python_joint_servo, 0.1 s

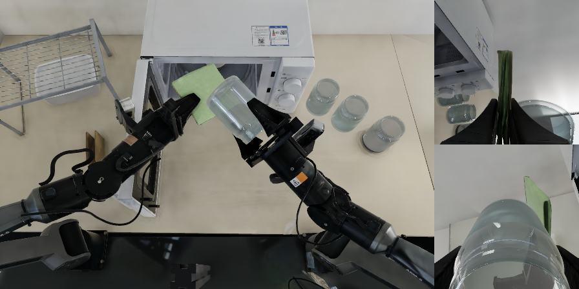R joints 47 46 -22 9 -34 100, 210 -90 368, 71 67 21, -8 37 -92, 74. L joints -62 65 -45 -71 -22 -10, 251 12 356, 76 -64 -14, -5 -27 96, 8. Camera -47 -48 866, 38 2 -93, 1 -100 -2
right.servo_j([0.819, 0.804, -0.377, 0.150, -0.592, 1.751])
right.gripper.move(0.074)
left.servo_j([-1.085, 1.135, -0.787, -1.242, -0.379, -0.166])
left.gripper.move(0.008)

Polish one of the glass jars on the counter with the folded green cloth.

right.servo_j([0.838, 0.825, -0.358, 0.166, -0.684, 1.725])
right.gripper.move(0.033)
left.servo_j([-1.090, 1.134, -0.790, -1.239, -0.376, -0.165])
left.gripper.move(0.000)
